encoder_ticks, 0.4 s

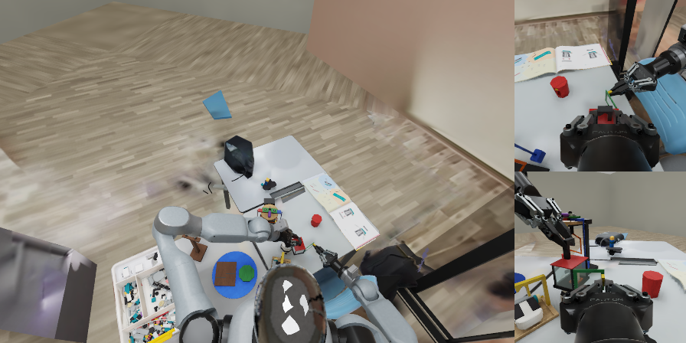R joints -87 35 23 104 42 13 -20, 433 -223 122, 76 60 -25, 61 -79 -1, 6. L joints 143 61 -92 -107 -88 20 -2, 429 -134 185, 17 -68 -71, -97 -25 1, 27. Camera -56 63 1292, 64 2 -77, 5 -100 1
1059,2442,2307,3228,2525,2192,1819,6,3673,2737,1000,835,1042,2272,2026,27

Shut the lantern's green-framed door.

1245,2427,2231,3085,2545,2199,1577,2,3653,2791,1025,984,1168,2211,2304,0
